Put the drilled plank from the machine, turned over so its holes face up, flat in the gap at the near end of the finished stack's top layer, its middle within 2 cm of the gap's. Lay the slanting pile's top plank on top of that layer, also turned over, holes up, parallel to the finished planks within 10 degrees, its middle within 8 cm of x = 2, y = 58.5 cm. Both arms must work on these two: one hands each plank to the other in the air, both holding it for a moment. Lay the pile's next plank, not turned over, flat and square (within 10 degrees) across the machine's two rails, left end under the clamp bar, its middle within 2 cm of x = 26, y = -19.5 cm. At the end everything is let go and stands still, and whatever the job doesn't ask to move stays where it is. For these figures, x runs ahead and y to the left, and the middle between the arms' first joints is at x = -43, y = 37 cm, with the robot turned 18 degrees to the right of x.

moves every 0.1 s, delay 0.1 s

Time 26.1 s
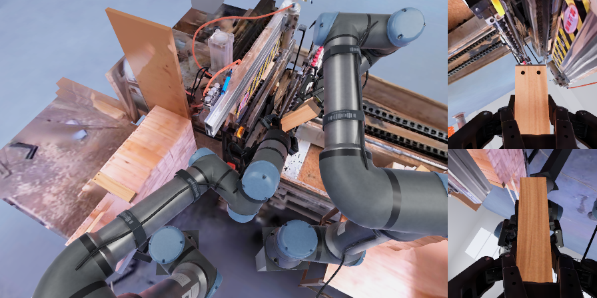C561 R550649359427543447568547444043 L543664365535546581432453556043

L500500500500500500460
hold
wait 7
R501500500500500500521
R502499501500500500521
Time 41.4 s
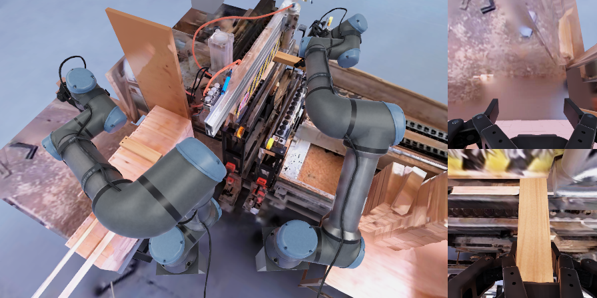C561 R583719489448582526546501589043 L367702395464591520548500588087

R495502503
R499503501
hold
hold
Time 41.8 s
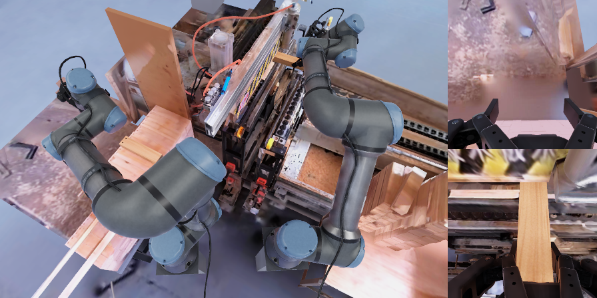C561 R581719490448582526546501589043 L367702395464591520548500588087

hold
hold
R500500500500500499514
R500499500500500499510
R501497499500500500510
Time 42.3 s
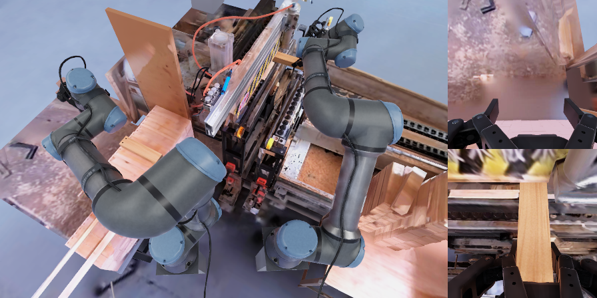C561 R581719491449582526546500589045 L367702395464591520548500588087

R502495498500500500506
R504488498
R506482497
R512472494500500500517
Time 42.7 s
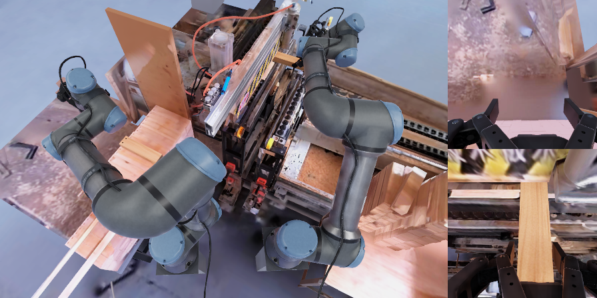C561 R582718490449582525546501589053 L367702395464591520548500588087

R517466491500500500517
R522461490501500500517
R524462489
R520470490
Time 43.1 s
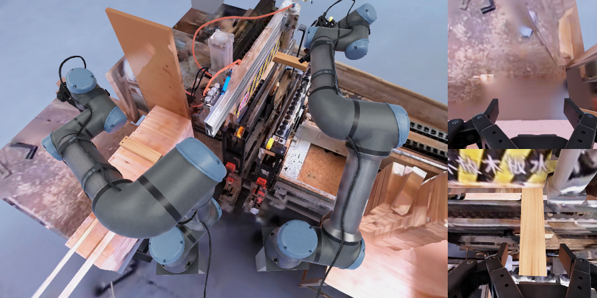C561 R588707487449582525546501589070 L367702395464591520548500588087

R514477493
R506488496
R503493499
R501497499
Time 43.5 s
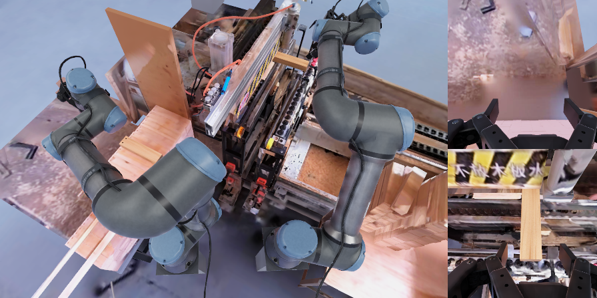C561 R593700485449582526546501589070 L367702395464591520548500588087

R501497500
R501498499
R501498499
hold
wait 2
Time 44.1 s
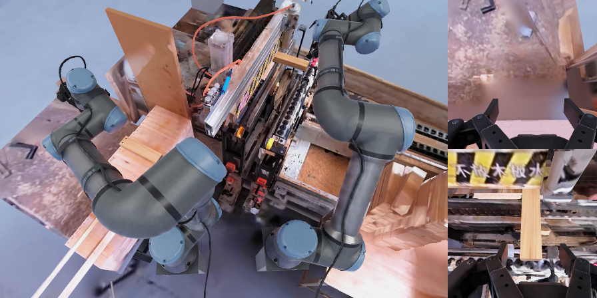C561 R593700485449582526546500589070 L367702395464591520548500588087

hold
hold
hold
hold
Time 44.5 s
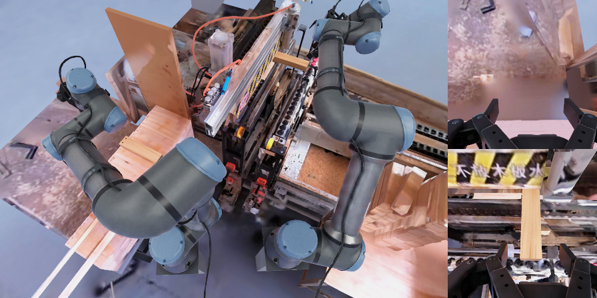C561 R593700485449582526546500589070 L367702395464591520548500588087

hold
hold
hold
hold
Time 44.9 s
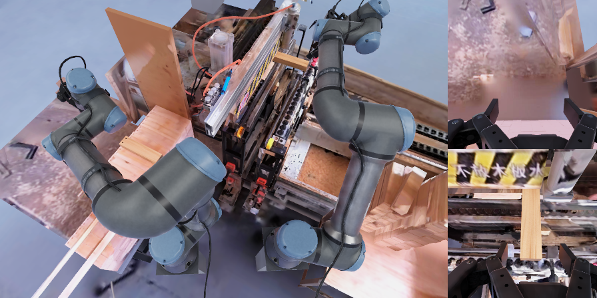C561 R593700485449582526546500589070 L367702395464591520548500588087

hold
hold
hold
hold
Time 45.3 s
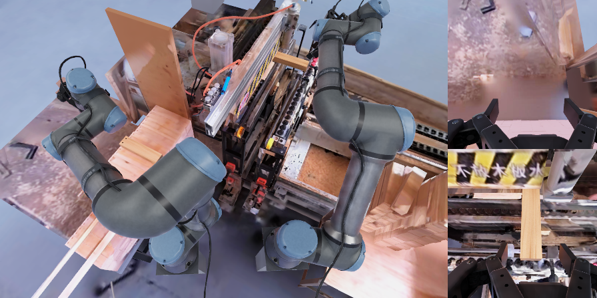C561 R593700485449582526546500589070 L367702395464591520548500588087

done
